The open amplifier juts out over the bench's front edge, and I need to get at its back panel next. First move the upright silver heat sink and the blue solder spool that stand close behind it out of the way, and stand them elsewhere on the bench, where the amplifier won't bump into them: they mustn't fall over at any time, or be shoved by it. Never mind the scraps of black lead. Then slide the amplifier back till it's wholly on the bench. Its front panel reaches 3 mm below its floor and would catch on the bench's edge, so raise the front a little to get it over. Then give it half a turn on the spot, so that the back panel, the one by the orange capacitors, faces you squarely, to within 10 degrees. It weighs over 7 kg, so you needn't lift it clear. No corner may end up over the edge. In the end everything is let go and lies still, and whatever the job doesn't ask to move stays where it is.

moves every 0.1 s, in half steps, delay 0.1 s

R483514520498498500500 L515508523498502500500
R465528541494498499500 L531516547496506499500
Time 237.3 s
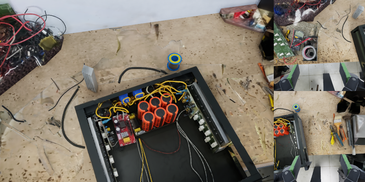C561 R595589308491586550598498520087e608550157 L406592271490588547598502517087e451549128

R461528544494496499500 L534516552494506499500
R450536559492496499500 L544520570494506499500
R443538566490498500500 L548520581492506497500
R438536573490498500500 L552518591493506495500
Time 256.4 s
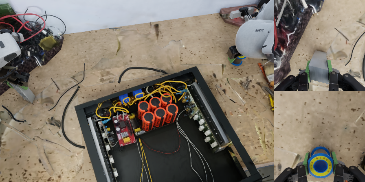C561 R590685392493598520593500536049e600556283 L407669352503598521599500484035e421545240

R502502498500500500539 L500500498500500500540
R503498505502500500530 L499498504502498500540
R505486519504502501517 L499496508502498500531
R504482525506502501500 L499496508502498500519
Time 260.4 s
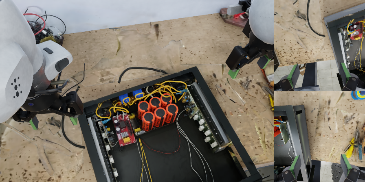C561 R571640343498600491593506537087e594526242 L453640306504599489599497511087e439525204

R491494403472502475500 L578490427471480493500
R490494407474502476500 L576490429471480493500
R492498410475502476500 L576492429471480493500
R495500414477502476500 L576494427470480495500
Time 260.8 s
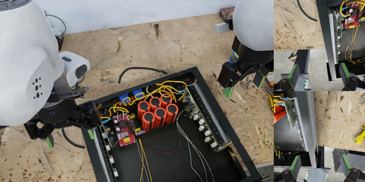C561 R566640328504596474593506537087e592526241 L464640295508597477597497522087e440525204

R499504415479502476500 L576496427470480495500
R507518420485502479500 L566508428476484496500
R513530429491502482500 L553520432481488495500
R520534438494504485500 L541528434485490496500
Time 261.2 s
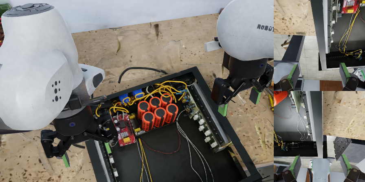C561 R562642316510592463593505537087e591526240 L474640285512593466595500532087e441525203

R523530447498504488500 L530528438486492496500
R520518465502504488500 L521518457492496497500
R518514475506504491500 L516514466
R516512478506502491500 L513512472
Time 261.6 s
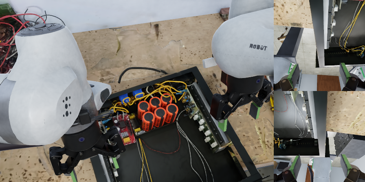C561 R563646309512590458593505537087e591526240 L477645278514591460594501535087e442525203

R516512478508502491500 L512514474
R515512480508502491500 L512514474
R515510480507504493500 L512512474
R517510482507504493500 L510510475
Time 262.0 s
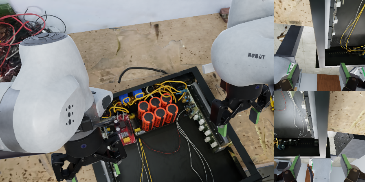C561 R563649307513590458593504537087e591526239 L478647275514590459594502535087e442525203

R517510482507504493500 L510510475
R515508484507504493500 L509508479
R514504486507504493500 L509504483
R512500490507504493500 L508500487
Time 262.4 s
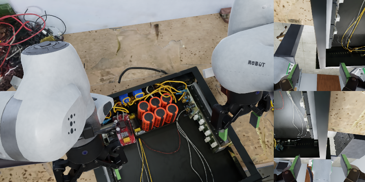C561 R564651305513590458593504537087e591526239 L479649273514590459594502535087e442524202

R511496494507504493500 L508498489
R511496496507504493500 L509498491
R509496495507504493500 L509498491
R509496495507504493500 L505498493
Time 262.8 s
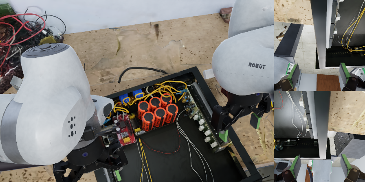C561 R564651304513590458593504537087e591525238 L479649272514590460593501536087e442524201

R511496496505502495500 L503498494
R511496496505500495500
R512498500
R512500504
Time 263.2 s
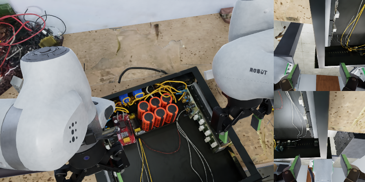C561 R564650303514591460594501535087e591525236 L480649271514591461593501536087e443524199

R507502505
R503504505
R501504504
R500504502
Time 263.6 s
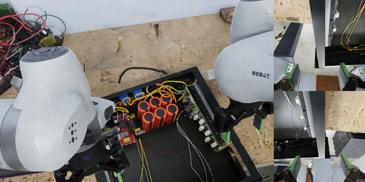C561 R565650304515591461593500536087e591525235 L480649271515591461593500536087e443524199

R498504502
R498504502
R498504502
R500504502
R500504502
R500504502
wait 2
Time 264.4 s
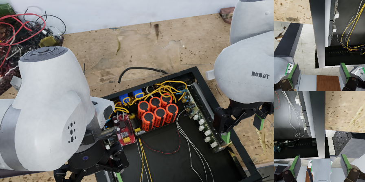C561 R565650303515591461593500536087e591525235 L480649271515591461594500535087e443524199

hold
hold
R497498504
R497496504
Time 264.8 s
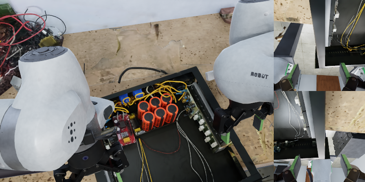C561 R565651303515591461593500536087e591525236 L480649271515591461594500535087e443524199

R497496504
R497496504
R500498502
R500498502
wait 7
R504518490498500500465 L501518492500498500465
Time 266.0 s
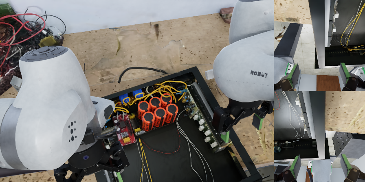C561 R565651304515591461593500536087e591525236 L480649272515591461594500535087e443524200

R507536483498500500464 L504538485500498500465
R510554477500500500466 L507554479500498500466
R512562474500500500484 L508562473500500500482
R510552477 L506550475
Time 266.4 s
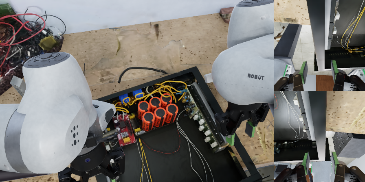C561 R565654303515590460593500536051e591525238 L480653271516591461593500536053e443524202

R510544477 L506542477
R509536481 L505534481
R509532483 L505530481
R508524485 L503522482
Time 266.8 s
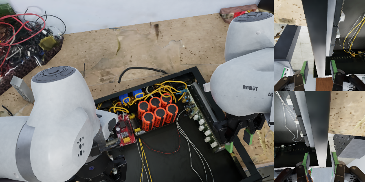C561 R566661300516590459593500536051e590526240 L481659268516590460593500536052e443525205

R508522487 L503520482
R508522487 L503520484
R508524487 L504522485
R508526485 L505524483
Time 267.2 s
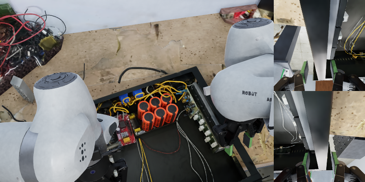C561 R567663299516590459593500536051e590526241 L482662267516590460593500536052e443525206

R508526485 L505524483
R508520487 L504518485
R506514491 L502512486
R505510493 L502508490
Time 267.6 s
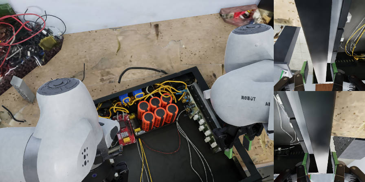C561 R567666298516590459593500536051e590527242 L482664266516590460593500536052e443526207

R505508495 L502506490
R505508495 L502506490
R505508495 L502506490
R505506493 L500504490
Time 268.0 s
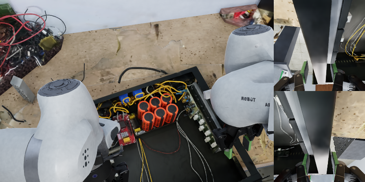C561 R567666298515590459593500536051e590527242 L482665266516590460593500536052e443526207

R505502493 L499500494
R503498496 L496498497
R502494498 L496496499
R502492500 L494494501
